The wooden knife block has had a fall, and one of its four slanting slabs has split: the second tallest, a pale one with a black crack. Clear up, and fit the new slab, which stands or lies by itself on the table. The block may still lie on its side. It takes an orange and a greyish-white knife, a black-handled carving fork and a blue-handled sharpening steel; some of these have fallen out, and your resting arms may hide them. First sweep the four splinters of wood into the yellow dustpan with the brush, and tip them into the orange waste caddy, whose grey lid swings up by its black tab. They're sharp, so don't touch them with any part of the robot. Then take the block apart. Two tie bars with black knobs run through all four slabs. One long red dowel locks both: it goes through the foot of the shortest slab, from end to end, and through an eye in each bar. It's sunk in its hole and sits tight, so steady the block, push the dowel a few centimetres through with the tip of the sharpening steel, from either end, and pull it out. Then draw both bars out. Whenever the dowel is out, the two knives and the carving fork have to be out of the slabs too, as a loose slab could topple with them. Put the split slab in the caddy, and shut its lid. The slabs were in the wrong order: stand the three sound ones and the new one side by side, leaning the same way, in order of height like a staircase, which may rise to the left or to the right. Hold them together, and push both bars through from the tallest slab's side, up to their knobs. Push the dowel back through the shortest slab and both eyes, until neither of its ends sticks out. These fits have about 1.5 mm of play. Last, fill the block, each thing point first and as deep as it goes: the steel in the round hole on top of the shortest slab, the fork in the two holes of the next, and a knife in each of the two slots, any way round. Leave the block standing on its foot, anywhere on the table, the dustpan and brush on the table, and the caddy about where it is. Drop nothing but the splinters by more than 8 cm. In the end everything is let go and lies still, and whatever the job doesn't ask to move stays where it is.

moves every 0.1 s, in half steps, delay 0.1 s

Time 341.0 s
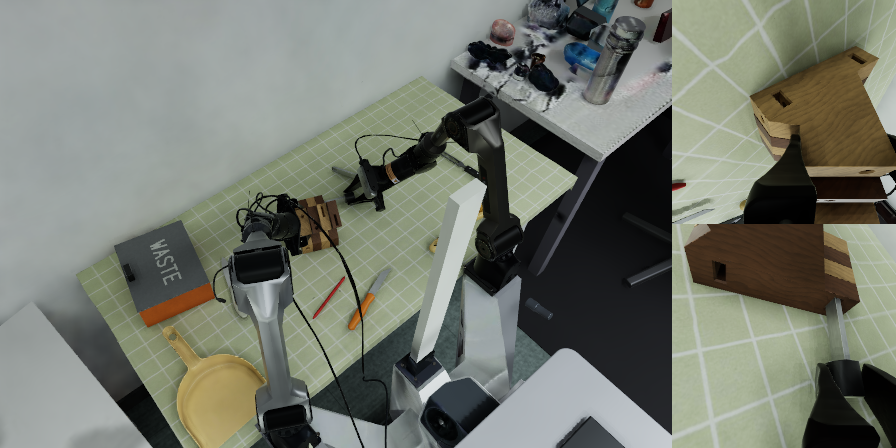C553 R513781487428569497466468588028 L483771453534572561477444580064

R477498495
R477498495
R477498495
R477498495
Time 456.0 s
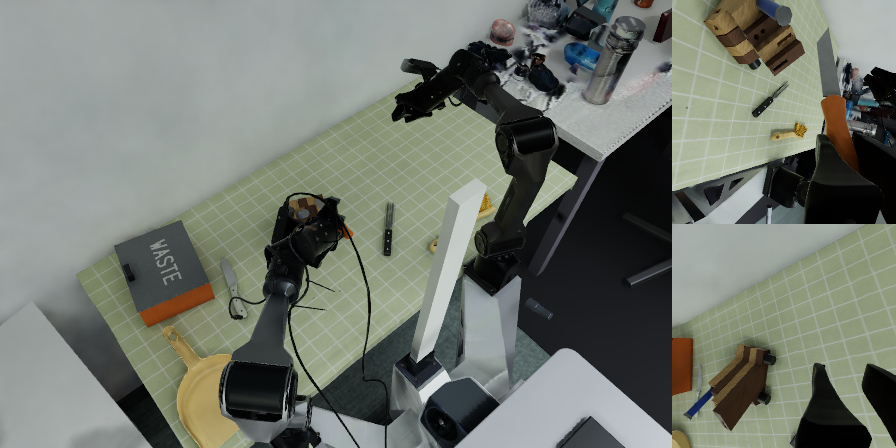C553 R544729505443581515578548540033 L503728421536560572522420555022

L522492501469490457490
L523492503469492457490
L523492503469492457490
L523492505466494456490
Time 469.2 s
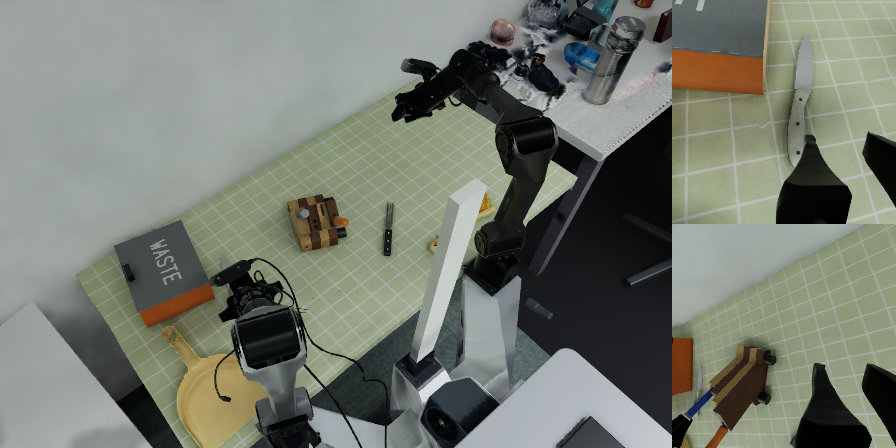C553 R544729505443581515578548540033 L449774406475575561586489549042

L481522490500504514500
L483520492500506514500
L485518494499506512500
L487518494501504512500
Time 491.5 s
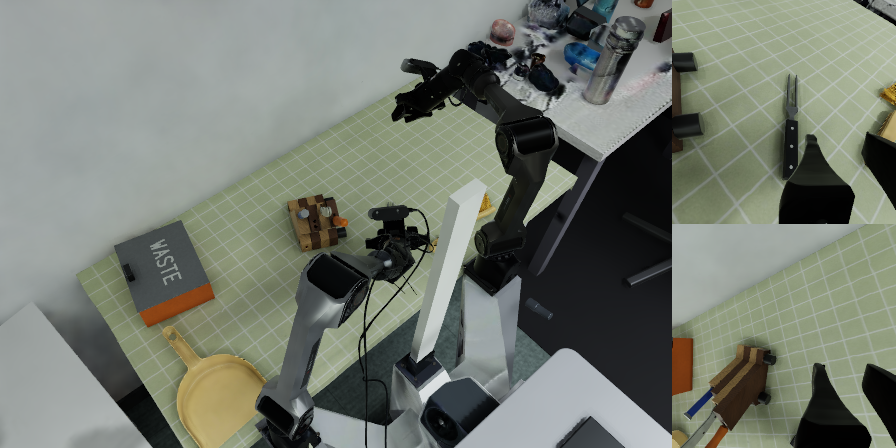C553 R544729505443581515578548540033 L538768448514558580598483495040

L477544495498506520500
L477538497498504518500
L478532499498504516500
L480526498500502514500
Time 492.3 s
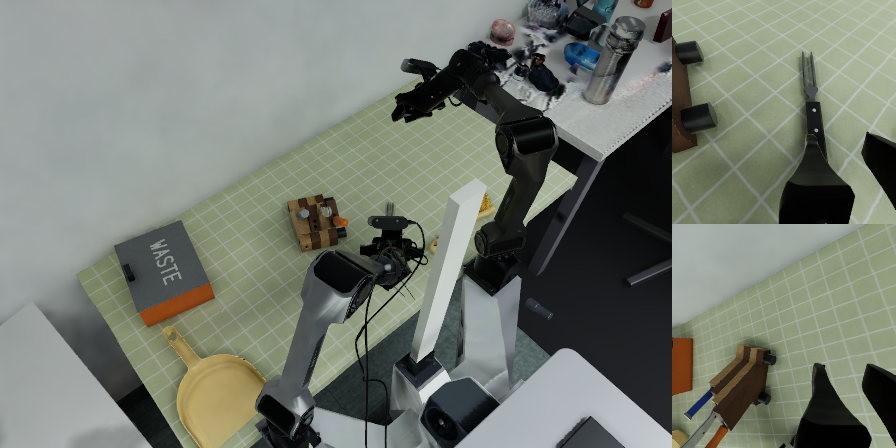C553 R544729505443581515578548540033 L534777447510562578599496490040

L486516498499502510500
L488510497499502508500
L490508497499502506500
L492508497
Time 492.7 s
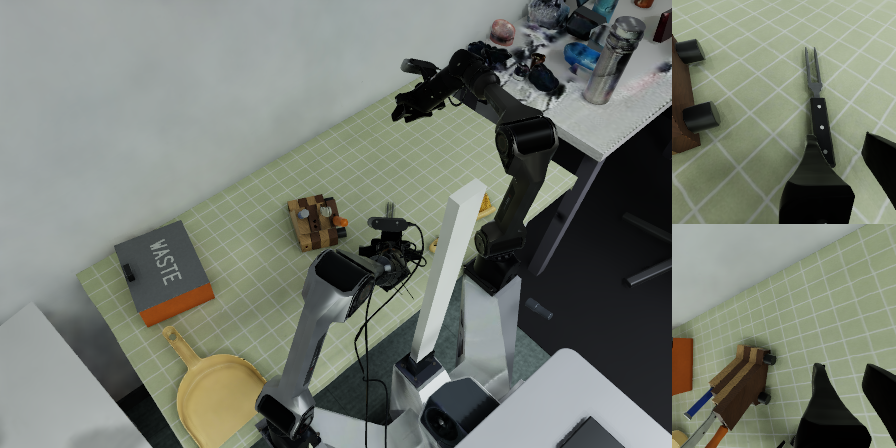C553 R544729505443581515578548540033 L533778447509562578599499489040

L492508497
L494508497
L493508495
L493508495
L493508495
L494508497
L494506497
L496506497
L496506497
L496504497
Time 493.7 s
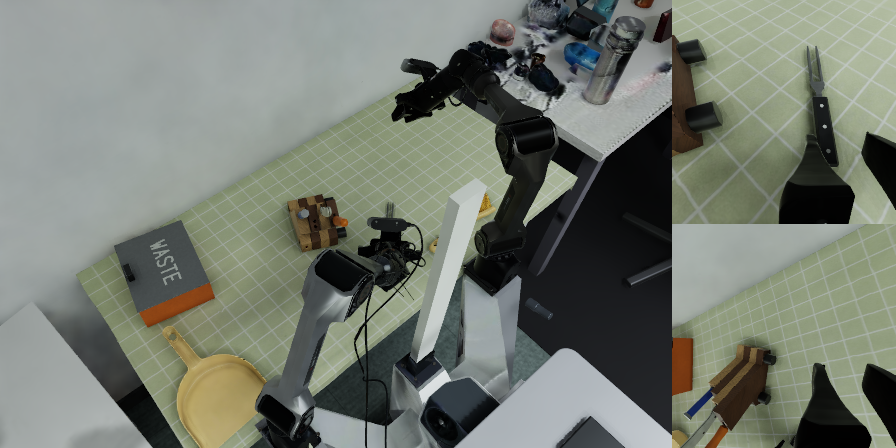C553 R544729505443581515578548540033 L533779447509563577599500489040

L496504498
L496504498
L496504498
L496504498
L496504498
L496504498
L496504498
L498504498
L498504498
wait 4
L501512508
L502520514
L504522518
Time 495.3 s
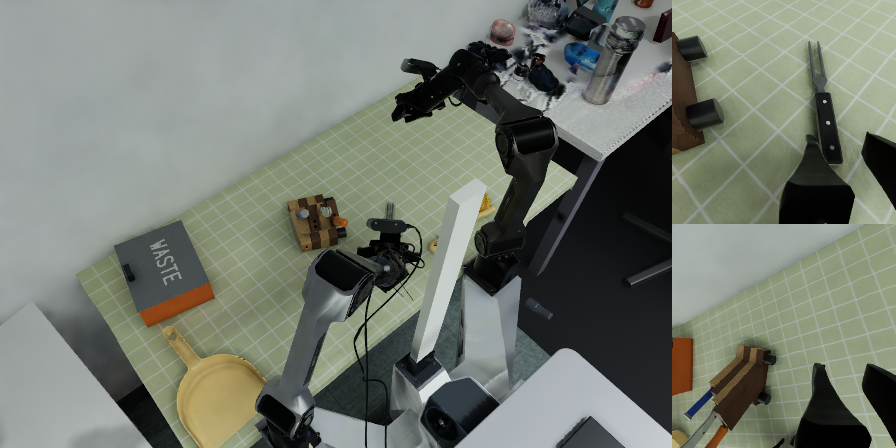C553 R544729505443581515578548540033 L532781447508564577599501489040

L506512517
L506506517
L506502519
L505502522
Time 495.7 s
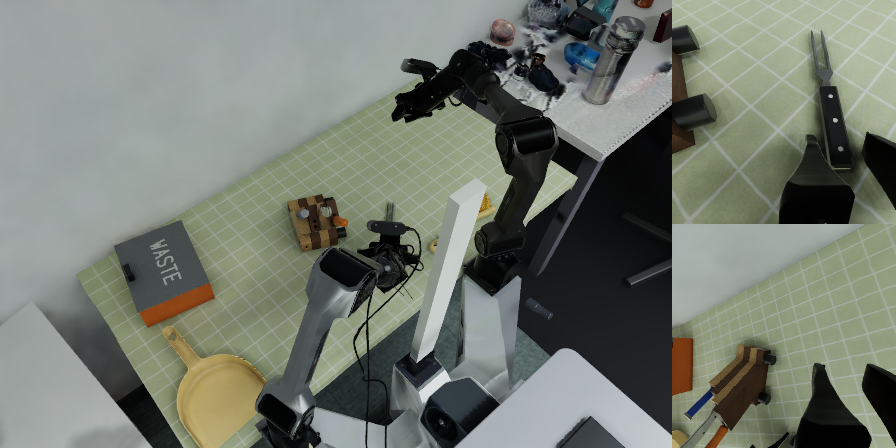C553 R544729505443581515578548540033 L532785448508564576599502488040

L505502522
L507502521
L506502517
L507498511
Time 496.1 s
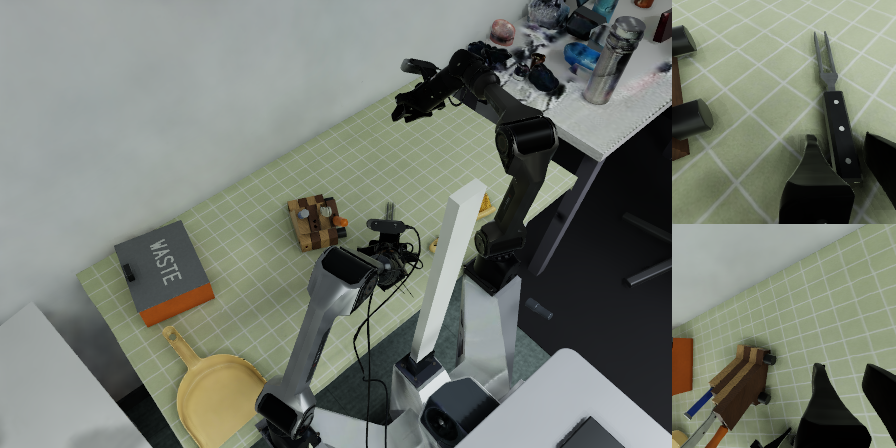C553 R544729505443581515578548540033 L532786451507564577599502489040

L507496507
L505496505
L505496505
L504496503
L504496503
L504496503
L504496503
L504496503
L504496503
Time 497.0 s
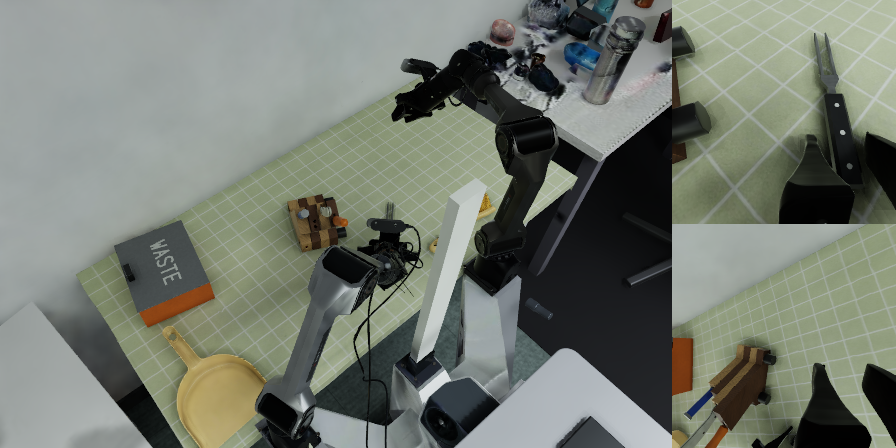C553 R544729505443581515578548540033 L532786452508563577599502489040

L504496503
L504496503
L504496503
L504496503502500498469
L504496503502500498468
L504498502502500498482
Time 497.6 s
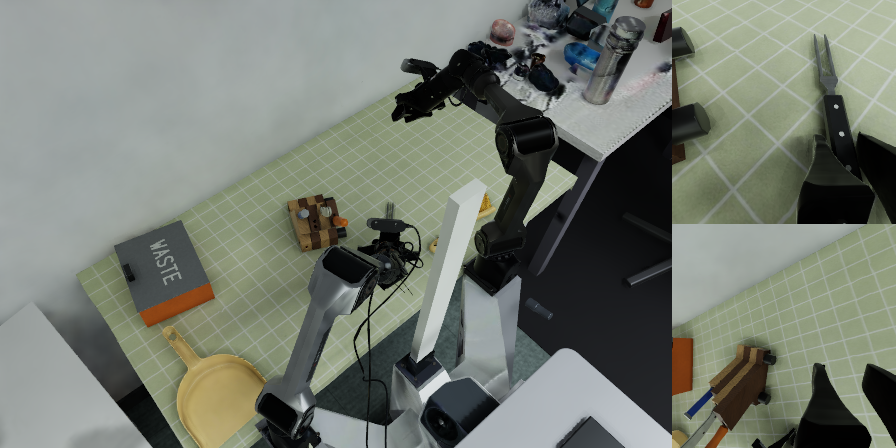C553 R544729505443581515578548540033 L533786452508563577599501489018

L502498502500500500492
L500498502500500500492
L500498502500500500492
hold
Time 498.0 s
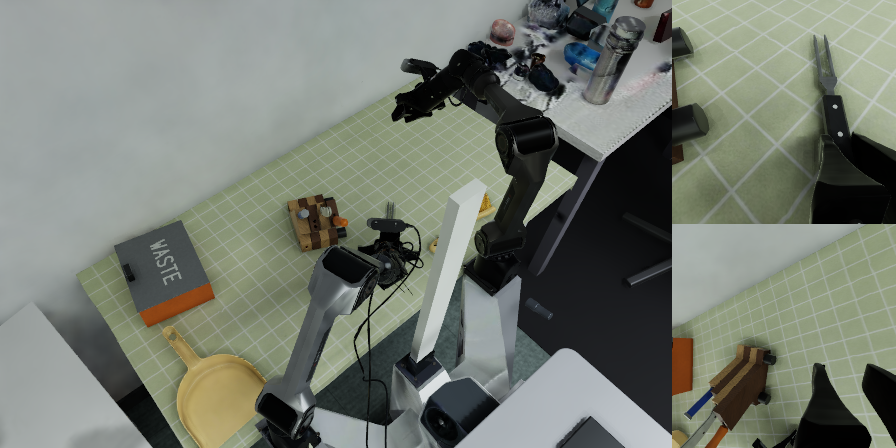C553 R544729505443581515578548540033 L533786452508563577599501489018

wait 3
L502472498
L502446496500500498490
L510442469494498483490
L519442443490496469490
L519462443490496471490
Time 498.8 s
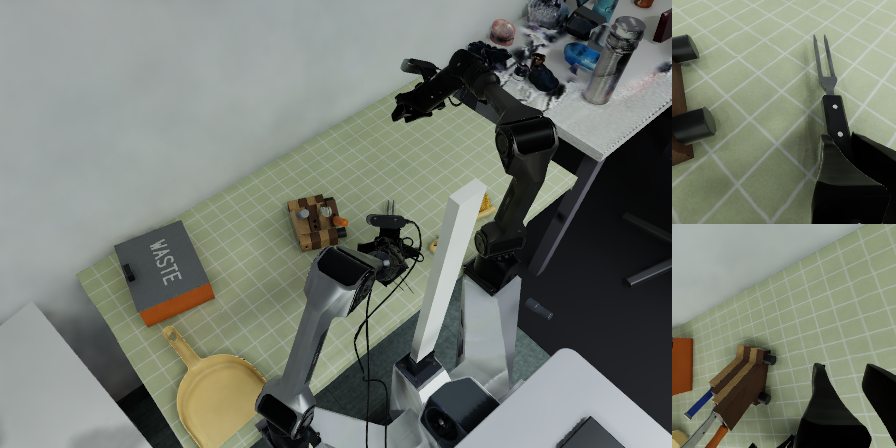C553 R544729505443581515578548540033 L533781450510565576599497490018

L522470431486496469490
L521470423484496466490
L517472438488498471490
L514470434486494469490
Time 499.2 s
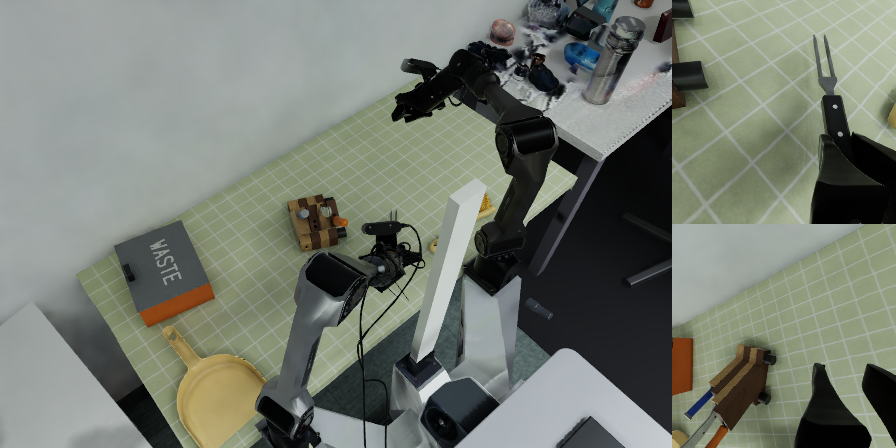C553 R544729505443581515578548540033 L535778439518569570598479495018

L509466428482492466490
L502462421477488460490
L498460420475486459490
L491460427475484461490
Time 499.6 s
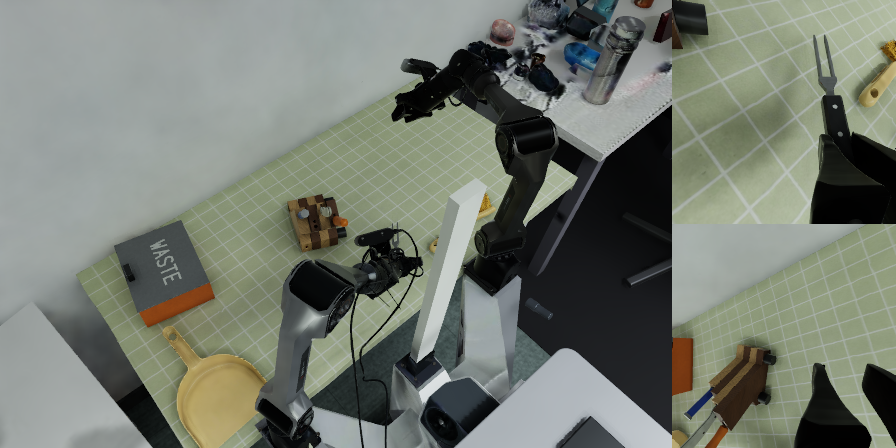C553 R544729505443581515578548540033 L536774428527572564592461504018

L484458431475482461490
L477456440475480461490
L469456445473476461490
L464454450473474461490
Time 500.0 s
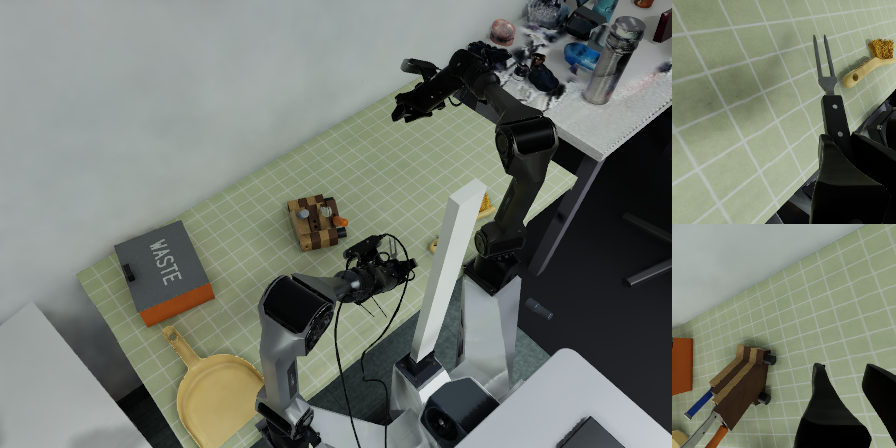C553 R544729505443581515578548540033 L534769417537574557581445519018

L462454452473474463490
L458452457476472465490
L452450457478472466490
L447448460480470468490
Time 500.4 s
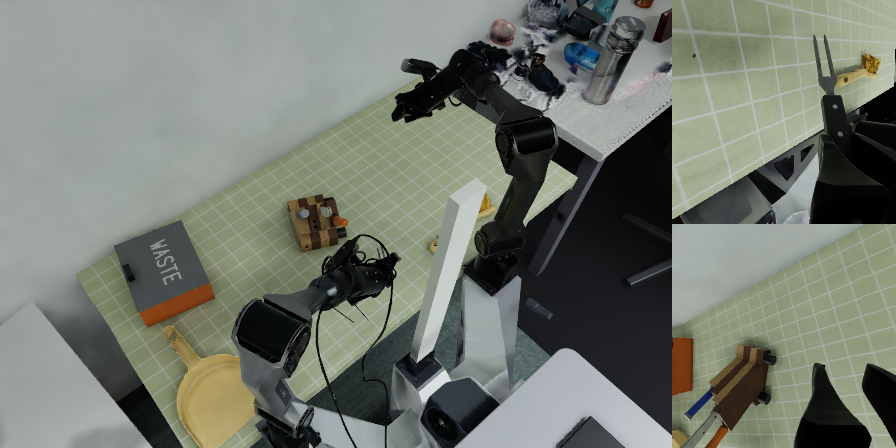C553 R544729505443581515578548540033 L528761409544573553563433540018

L443448461480470466490
L439448463482468468490
L435450464484466470490
L432450472486464469490
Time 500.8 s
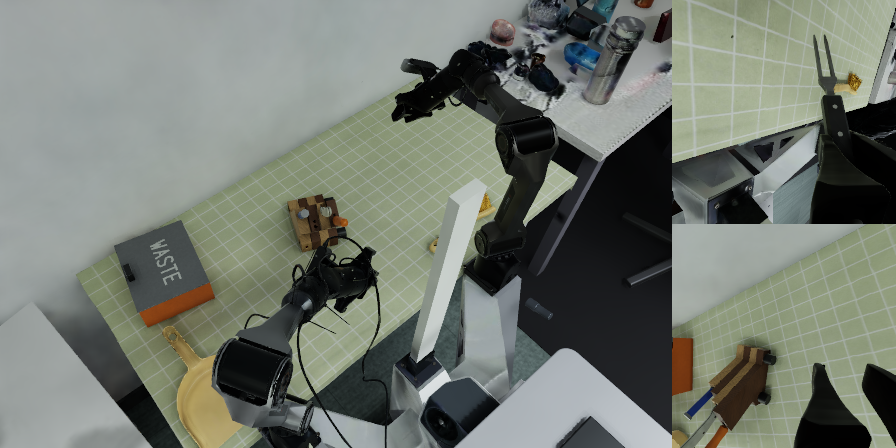C553 R544729505443581515578548540033 L519753404547570554541429557018

L429452478486462471490
L433450496487462473490
L437448512485462474490
L448448537485468474490
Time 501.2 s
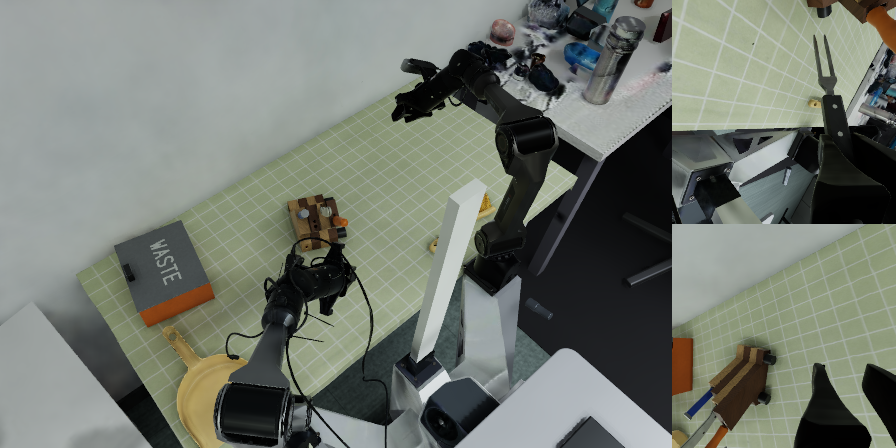C553 R544729505443581515578548540033 L508745401545567559515430569018

L456448554485472474490
L470458554487480477490
L475466559485482476490
L477470561485484476490
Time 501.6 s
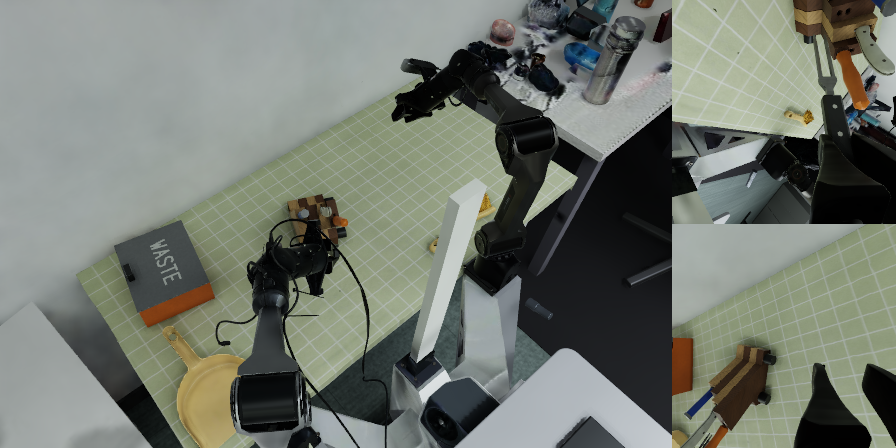C553 R544729505443581515578548540033 L500737411544566560494435576018

L477472559485486476490
L487480542490490481490
L492486535492494485490
L496492533494494487490
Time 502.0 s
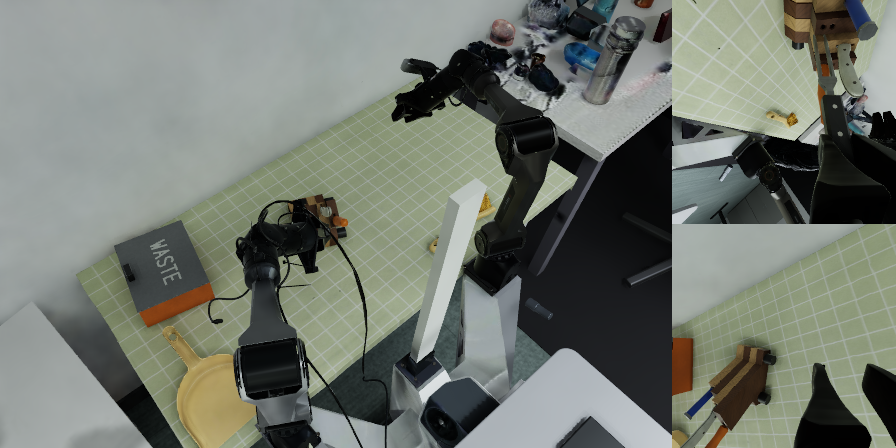C553 R544729505443581515578548540033 L497734419546566559483441579018

L496492533495496489490
L499494526497496490490
L500498520499498492490
L504500518
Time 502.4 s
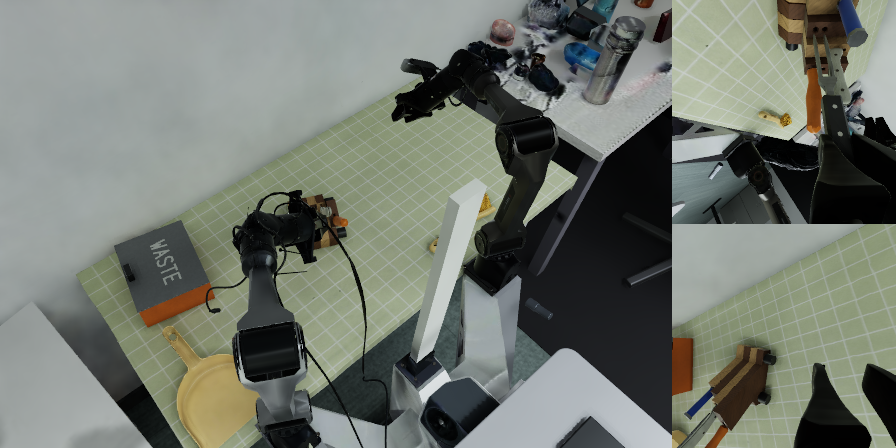C553 R544729505443581515578548540033 L496733423547566559479443580018

L504502518
L504500514
L504502514
L504504516
